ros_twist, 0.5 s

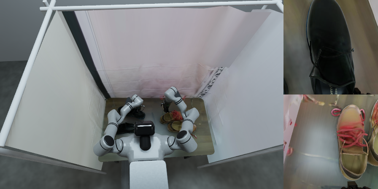R 341 -204 180, 0 0 -100, -97 -22 0, 0. L 406 17 76, 15 -8 -99, 90 -40 17, 7. Camera -189 38 1452, 48 -3 -87, -6 -100 1

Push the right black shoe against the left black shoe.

right_twist: {linear: {x: 0.000, y: 0.000, z: 0.000}, angular: {x: 0.00, y: 0.00, z: 0.00}}
right_gripper: {position: 0.000}
left_twist: {linear: {x: -0.030, y: 0.120, z: 0.035}, angular: {x: 0.01, y: 0.03, z: 0.36}}
left_gripper: {position: 0.000}
